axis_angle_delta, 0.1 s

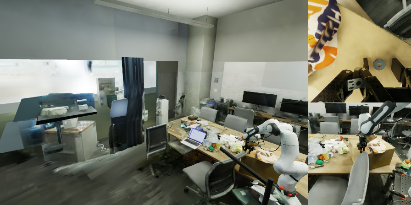R 565 -101 124, -3 0 -100, 22 98 -1, 43. Camera -878 1262 1215, 96 -12 -26, -12 -99 0

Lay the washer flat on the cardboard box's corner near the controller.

position: -0.4 0.1 2.6; rotation: 0.69 0.34 0.63 0.6; gripper: 4.2
